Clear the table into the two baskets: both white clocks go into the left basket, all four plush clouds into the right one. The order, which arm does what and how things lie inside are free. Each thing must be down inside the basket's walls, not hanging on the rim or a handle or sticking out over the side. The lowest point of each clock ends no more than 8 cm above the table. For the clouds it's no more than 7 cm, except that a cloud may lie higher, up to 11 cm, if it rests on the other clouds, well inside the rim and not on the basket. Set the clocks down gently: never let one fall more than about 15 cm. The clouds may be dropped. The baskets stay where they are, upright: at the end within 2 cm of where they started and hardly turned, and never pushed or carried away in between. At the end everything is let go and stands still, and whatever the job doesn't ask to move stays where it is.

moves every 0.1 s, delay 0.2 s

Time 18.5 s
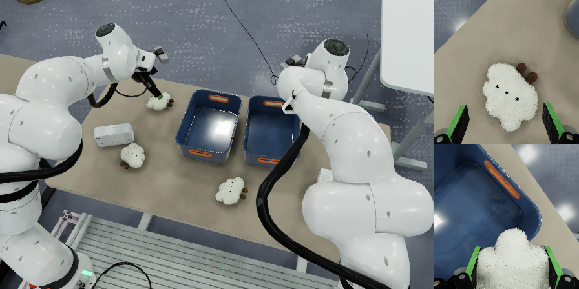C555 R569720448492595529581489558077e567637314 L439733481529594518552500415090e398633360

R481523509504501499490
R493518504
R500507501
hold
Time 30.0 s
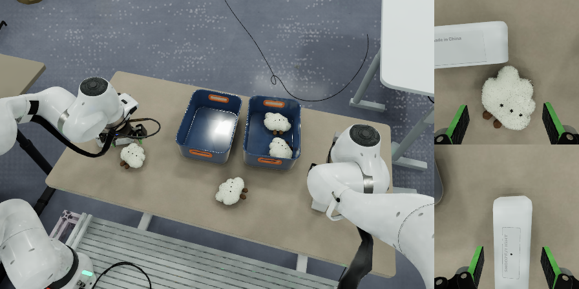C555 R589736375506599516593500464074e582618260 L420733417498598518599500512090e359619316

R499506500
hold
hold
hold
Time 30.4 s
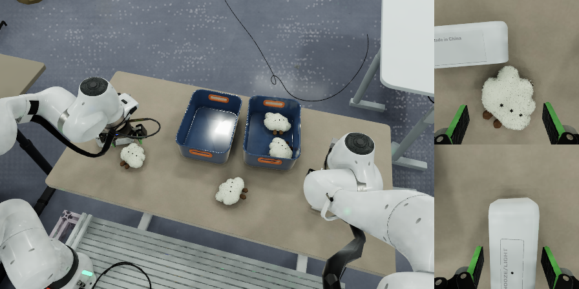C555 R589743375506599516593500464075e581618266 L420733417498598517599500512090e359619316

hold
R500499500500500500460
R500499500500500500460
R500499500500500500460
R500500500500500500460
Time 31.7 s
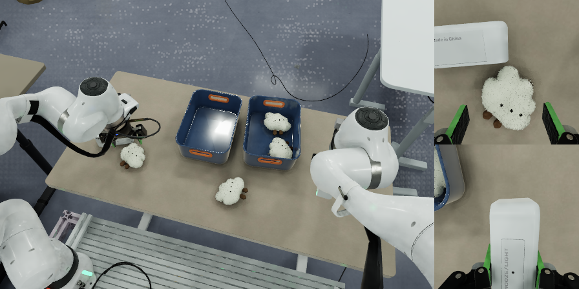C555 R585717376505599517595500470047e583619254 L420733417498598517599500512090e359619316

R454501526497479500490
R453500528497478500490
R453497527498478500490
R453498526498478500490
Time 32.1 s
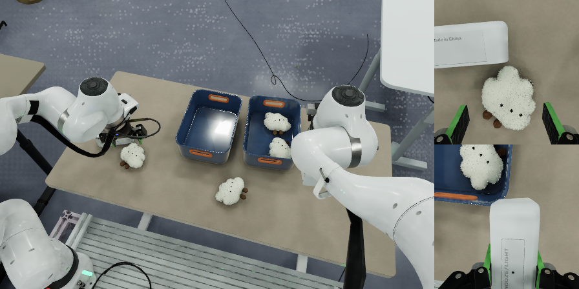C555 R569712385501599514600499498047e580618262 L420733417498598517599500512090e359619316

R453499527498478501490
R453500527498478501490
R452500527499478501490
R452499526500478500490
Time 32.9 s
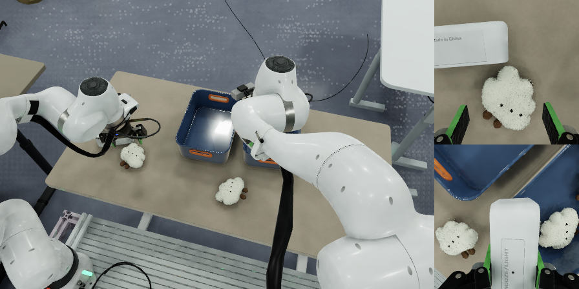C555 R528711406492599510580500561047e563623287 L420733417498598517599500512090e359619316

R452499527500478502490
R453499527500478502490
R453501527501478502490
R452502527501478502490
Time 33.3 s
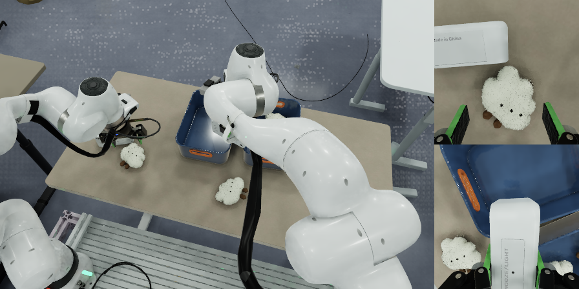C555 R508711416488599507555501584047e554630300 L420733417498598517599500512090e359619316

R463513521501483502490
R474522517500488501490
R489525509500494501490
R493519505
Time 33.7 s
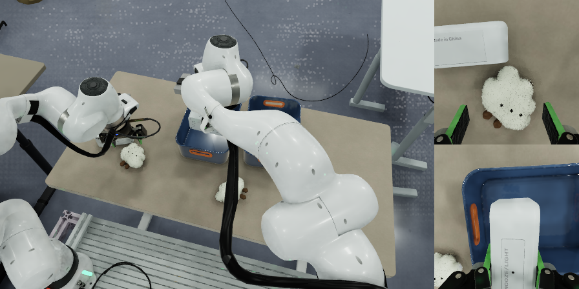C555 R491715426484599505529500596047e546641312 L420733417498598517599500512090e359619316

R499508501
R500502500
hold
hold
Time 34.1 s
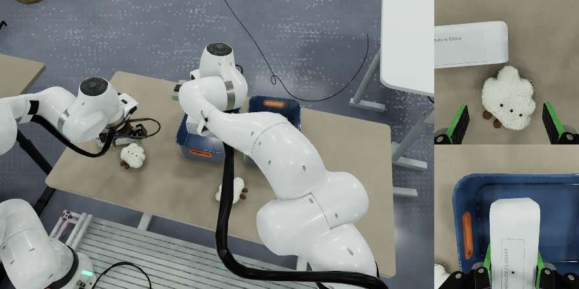C555 R489722427484599504526500597047e545645315 L420733417498598517599500512090e359619316

hold
hold
hold
hold
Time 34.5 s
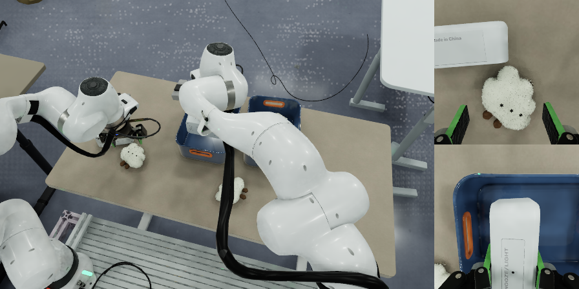C555 R489721427483599504526500597047e545644315 L420733417498598517599500512090e359619316

R500511501 L501508500
R500521500 L501517500
R500535501 L502531500
R499540501 L502537501
R500533501 L501533501
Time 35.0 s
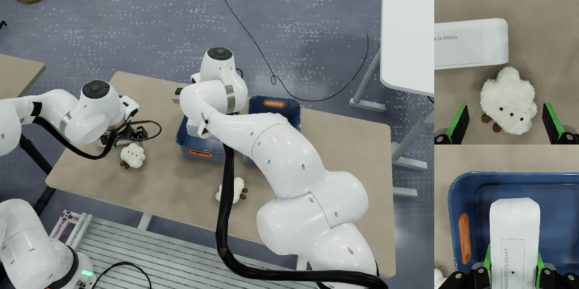C555 R489727427483599504526501597047e545645316 L420738417498599517599500512090e361619318

R500523501 L501525501
R500511500 L501515500
R499509500 L501511500
R499506501 L501506500
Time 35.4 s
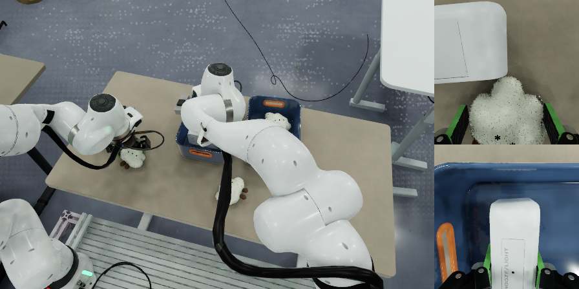C555 R489739427483598504526501597047e544648317 L420750417497598517599500512090e369618324

R500502501 L501502500
hold
hold
hold
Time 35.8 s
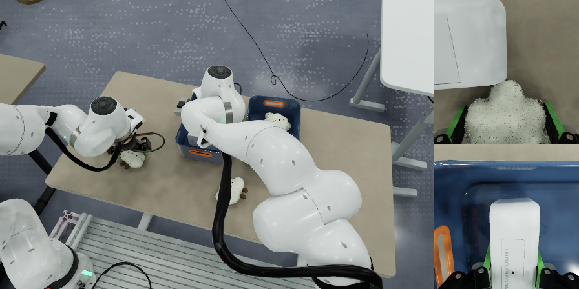C555 R489741427483598504526500597047e544648318 L420752417497598517599500512090e371618326

hold
R500500500500500500517 L501500500500500500460
R500500500500500500517 L500500500500500500460
R500488499500500500517 L500500500500500500460
R501477499500499500511 L500501499500500500460
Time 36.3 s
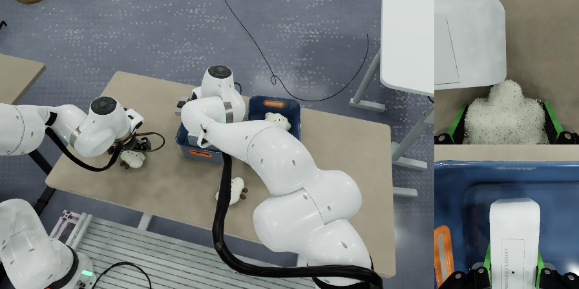C555 R489741427483598504526500597050e544648317 L420752417498598518599500512084e371618326

R507458492 L501489499500501500460
R513448488500498500500 L502476499500501500460
R524451475499496501500 L514455501500504499490
R533461465499494502500 L524445502500506499490
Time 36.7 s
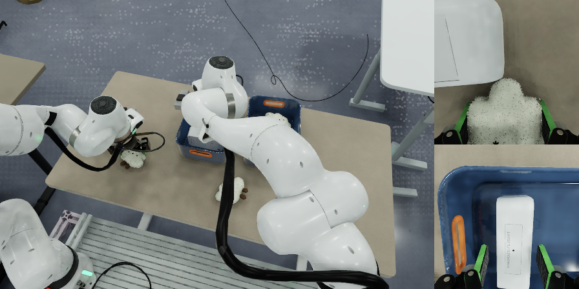C555 R490729426482598504524500597064e546643314 L421749417498598518599500512079e369618325

R541482457500493503500 L541450502501509498490
R542492454500493503500 L548460502501512498490
R543502452500493503500 L555471503502513497490
R542505454501493504500 L556475504502513497490
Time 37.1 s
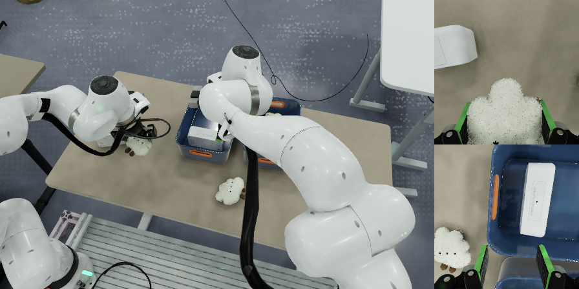C555 R504714411479598501515502599064e556629299 L433729418503598519600497500079e363619319

R543505454501493504500 L559481504503514497490
R544505453501493504500 L560485505503514497490
R543503454501492504500 L561489506504514497490
R543504454501492504500 L562490505504515497490
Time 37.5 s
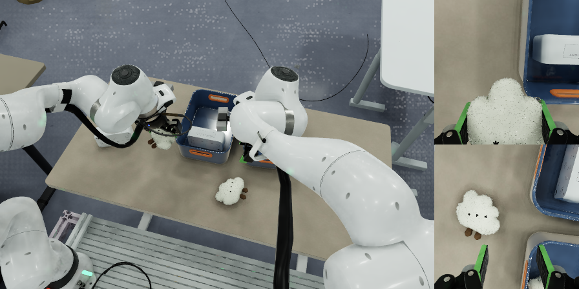C555 R522715391474597499504503600064e567620280 L458720418512597521597492479079e370618323

R543504454501493504500 L562493505504515496490
R543504454501493504500 L563494505505514496490
R537503460501494503500 L563495506506514497490
R532503465500495502500 L563495504506514497490
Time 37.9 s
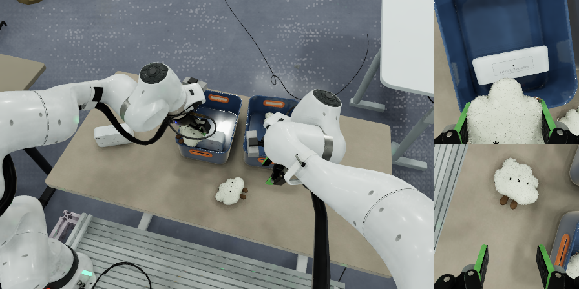C555 R539716372469595496493501600064e575618261 L483716419522595524590490457079e384619329

R521502477500496501500 L563494505506514497490
R516502485 L562495506506514497490
R507501494 L564496505506514497490
R503501498 L563497505507514497490
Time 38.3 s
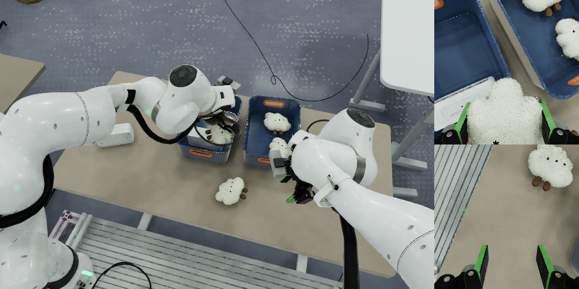C555 R551716360466594495486500599064e581619248 L510715420531591527578491438079e400623333

R501501500 L562504506508513497490
L561510505507512498490
L547528505505509498490
L533539504504507498490
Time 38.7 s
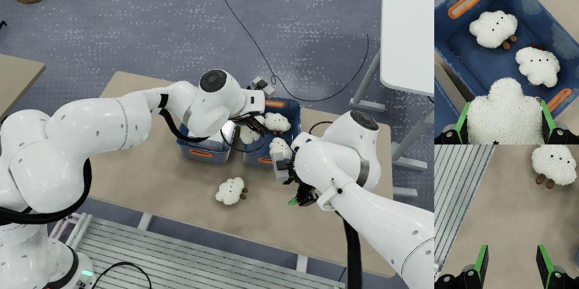C555 R552716358466594495486500599064e581619247 L535716421540587529564496423079e415631338

L513541504503503499490
L505534502
L500520500
L500514500
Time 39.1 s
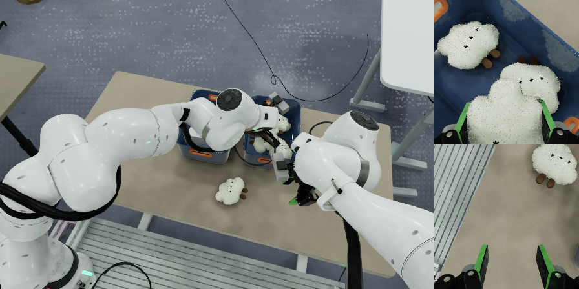C555 R552717358467594495486500599064e581619247 L546732422544585529557499418079e426640343

L501506500
hold
L501498501
L501498501
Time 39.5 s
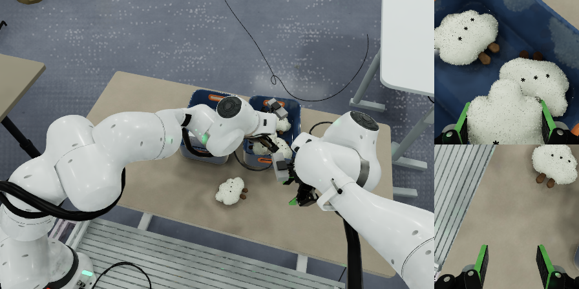C555 R552717358467594495486500599064e581619247 L546737422544585530558499418079e428642343

hold
hold
hold
hold
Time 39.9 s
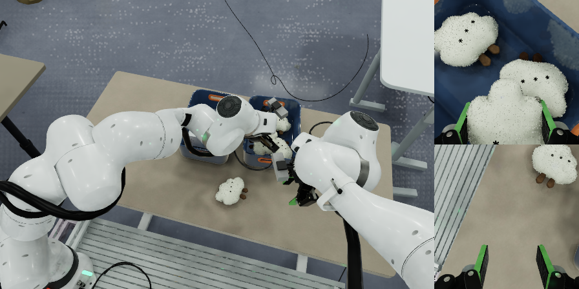C555 R552717358467594495486500599064e581619247 L547737422544585530558499418079e428642344

hold
R500499500500499501526 L500500500499500500514
R500499500500499501526 L500499500500500500512
R500499500500500500523 L499488500500500500512
R499500500500500500514 L497477499500500500507
R499500500500500500505 L482462501499501502500
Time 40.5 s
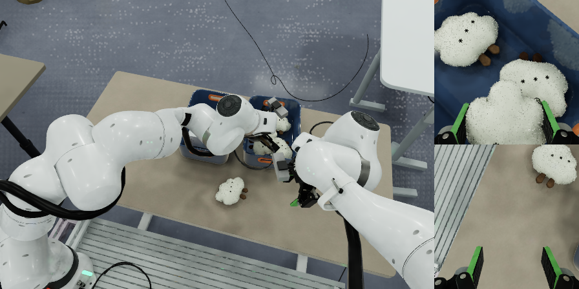C555 R552717359466594495485500599080e581619247 L547736423544585529557498418087e427641343

L469455502499502503500
R492503503501498498500 L449465504499504504500
R483506506502497497500 L439480503499505505500
R466512512503494493500 L434498503499505505500
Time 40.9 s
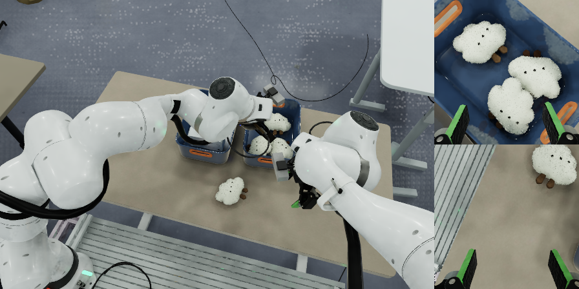C555 R552717359467594495485500599089e581619248 L538720423543586528555499417090e418634341

R457516515504492491500 L436501502499505505500
R450518518504491489500 L435504501498505505500
R451518519504492489500 L434504503498505505500
R453517519503492489500 L434504503498506505500
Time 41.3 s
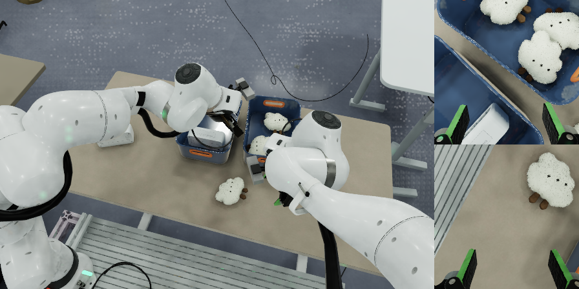C555 R537722363477597496474498597089e577618255 L511718425538590523549502413090e403625337

R452516518503491489500 L435505503498506504500
R459514516503492490500 L436505503498505504500
R465511514502494492500 L435504504498505504500
R479507510501496494500 L435504502498506505500
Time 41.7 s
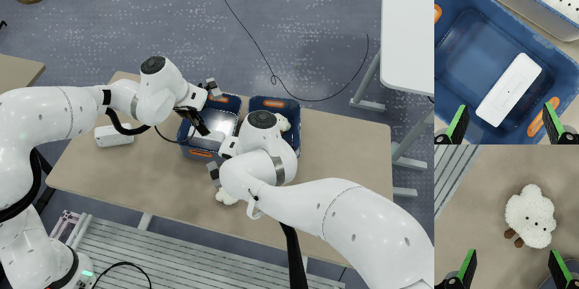C555 R517729370492600498461499592089e568618270 L484719428533593518541503409090e390620333

R485504507501498496500 L434504503498506505500
R494501503 L435505503498505505500
L436504504498505504500
L435504504498506504500
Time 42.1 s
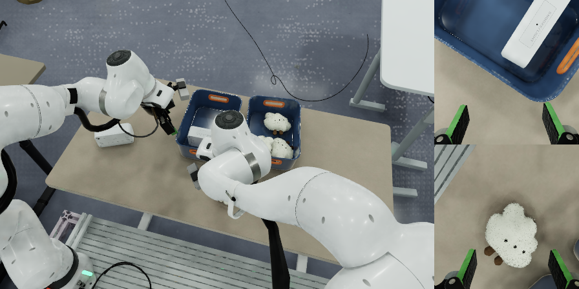C555 R508733374500600499456500590089e562620278 L457721430528595513533503406090e379618328

L434504504498506504500
L435504503498506504500
L436505503497506504500
L444504503497505504500
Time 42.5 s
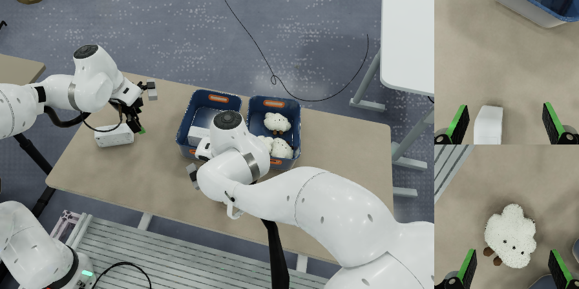C555 R508732374500600500456500590089e562620278 L429723432523597508525502403090e372618324

L452503503498504504500
L469501502499503502500
L478501501499502501500
L491500500
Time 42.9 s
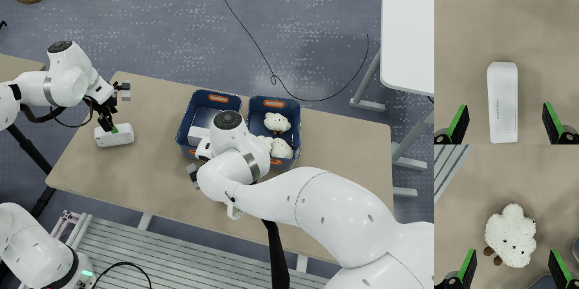C555 R508732374500600500456500590089e562620278 L407724433518598504518500402090e368618323

L498500500
hold
hold
hold
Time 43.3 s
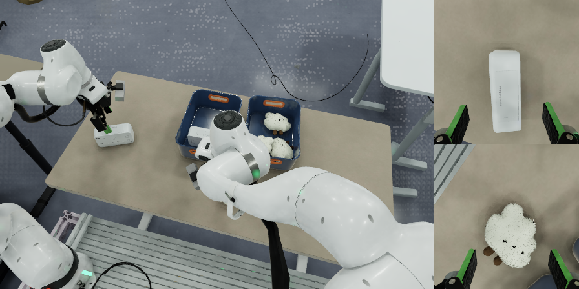C555 R508732374500600500456500590089e562620278 L404724433518598503517500401090e368618323

L500514500500499500485
L499527500500499500485
L500540501501500500487
L501540501
L501529501
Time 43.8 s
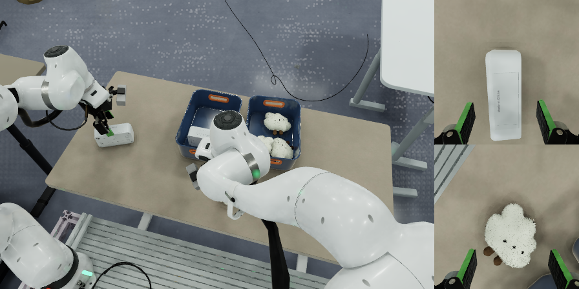C555 R508732374500600500456500590089e562620278 L403731433517599503518500402077e370618325

L500519501
L500506501
L500502500
hold
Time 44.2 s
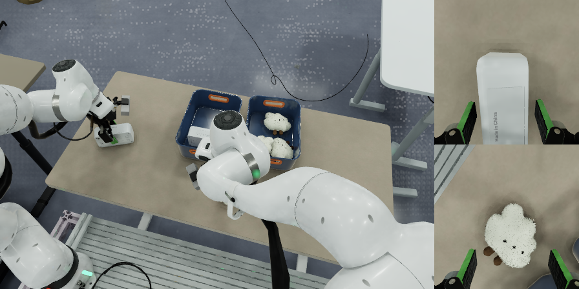C555 R508732374500600500456500590089e562620278 L403742433517599503517500401075e374619331

hold
L500500500500500500460
L500500500500500500460
L500500500500500500460
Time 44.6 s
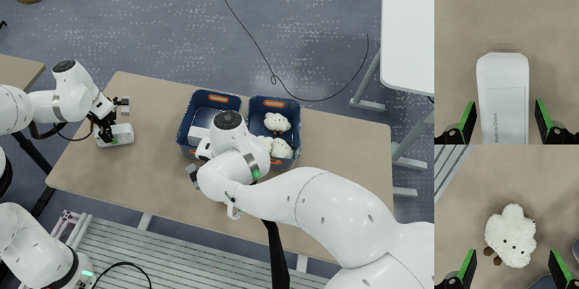C555 R508732374500600500456500590089e562620278 L403742433517599503517500401074e374619331

L500500500500500500460
L501488500500500500460
L502476500500500500460
L512454502499499500460
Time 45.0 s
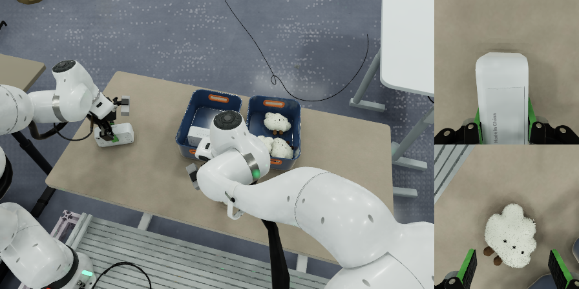C555 R508732374500600500456500590089e562620278 L403742433517598503517500401048e373619330

L521443504499499500460
L539447508
L549458510500499501490
L559473512500498501490
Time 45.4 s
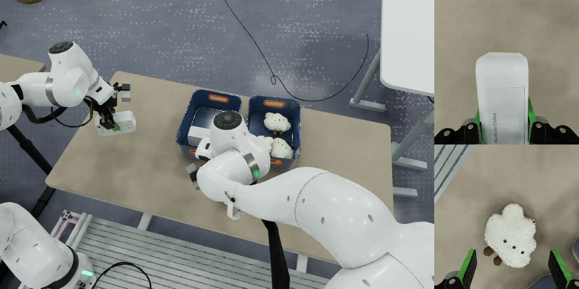C555 R508732374500600500456500590089e562620278 L410723435518598503518500402048e371618326

L562479514499497501490
L563488515
L565493516499498501490
L566497515
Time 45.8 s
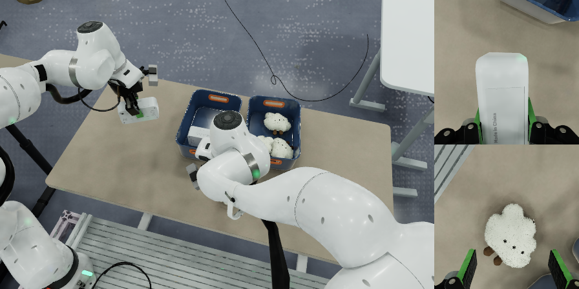C555 R508732374500600500456500590089e562620278 L435712439518598504520500402048e378619330

L566498515500498500490
L565498515500497500490
L565499515
L565500515499498501490
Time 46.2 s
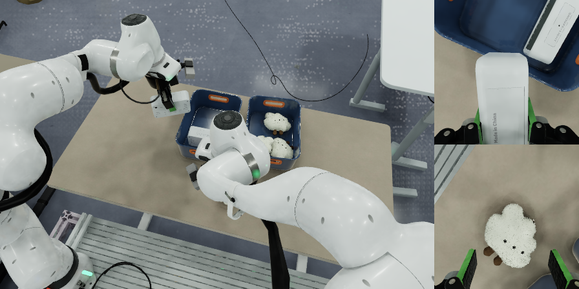C555 R508732374500600500456500590089e562620278 L463711445517598505522501403048e393623341

L566500515499497501490
L551511513
L538521510
L517524506
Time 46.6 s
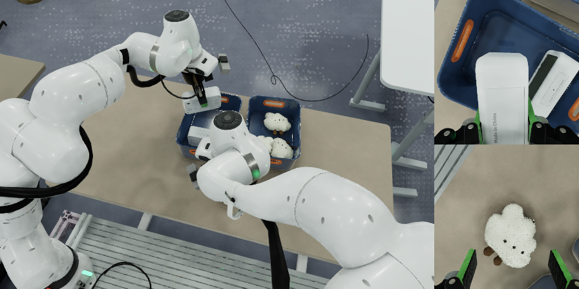C555 R508732374500600500456500590089e562620278 L490713450517598505525501403048e408632351

L508519503
L500508500
L499502500
hold
